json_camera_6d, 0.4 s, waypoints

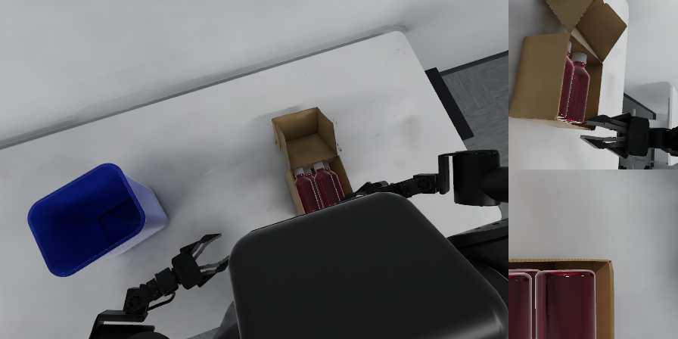R 271 107 755, -68 35 64, -28 -94 21, 22. L -79 196 649, 81 -41 42, 52 83 -19, 50. Camera 859, 0 -22 -97
{"right": {"position": [0.271, 0.107, 0.755], "rotation": [-0.675, 0.039, -0.737, -0.281, -0.937, 0.209], "gripper": 0.022}, "left": {"position": [-0.079, 0.196, 0.649], "rotation": [0.271, -0.369, -0.889, 0.518, 0.834, -0.189], "gripper": 0.050}}

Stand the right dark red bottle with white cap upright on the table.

{"right": {"position": [0.269, 0.100, 0.735], "rotation": [-0.716, -0.018, -0.698, -0.222, -0.942, 0.252], "gripper": 0.024}, "left": {"position": [-0.079, 0.196, 0.649], "rotation": [0.271, -0.370, -0.889, 0.518, 0.834, -0.190], "gripper": 0.050}}
